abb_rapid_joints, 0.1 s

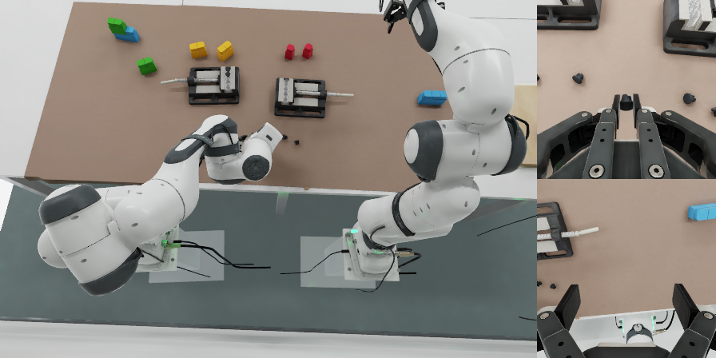R joints 0 -2 -1 -92 -1 86 7, 527 -406 353, -8 -1 -100, -12 -99 2, 88. L joints 3 -31 -73 -152 17 155 -86, 300 28 88, 62 5 -78, 8 -100 0, 18. Camera -206 -27 1177, 31 0 -95, 4 -100 1
T_ROB_R: MoveAbsJ [-0.1,-1.7,-0.6,-92.3,-0.7,86.4,6.9], vmax, fine, tool0;
T_ROB_R: g_MoveTo 87.6;
T_ROB_L: MoveAbsJ [3.2,-31.4,-72.7,-152.0,17.0,155.1,-86.1], vmax, fine, tool0;
T_ROB_L: g_MoveTo 17.5;

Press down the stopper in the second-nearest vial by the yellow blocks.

T_ROB_L: MoveAbsJ [-5.2,-19.7,-52.5,-146.6,9.7,147.6,-66.0], vmax, fine, tool0;
T_ROB_L: g_MoveTo 0.1;
